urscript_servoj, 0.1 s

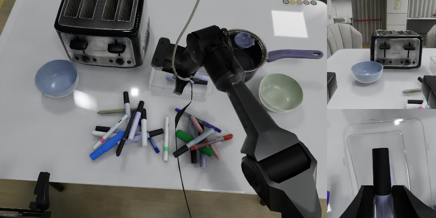R joints 26 131 -130 2 67 -47, 494 -47 121, 31 20 -93, 93 -28 25, 15. L joints -2 2 0 2 4 -3, 181 284 193, 100 -3 4, -2 -100 -5, 88. Camera 111 -14 692, 42 1 -91, 3 -100 0
servoj([0.4533, 2.2919, -2.2774, 0.0339, 1.1724, -0.8198]) # right
rq_move(212) # right
servoj([-0.0367, 0.0269, 0.0005, 0.0264, 0.0731, -0.0577]) # left
rq_move(0) # left

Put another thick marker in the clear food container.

servoj([0.3969, 2.3993, -2.3915, 0.1010, 1.1686, -0.9983]) # right
rq_move(255) # right
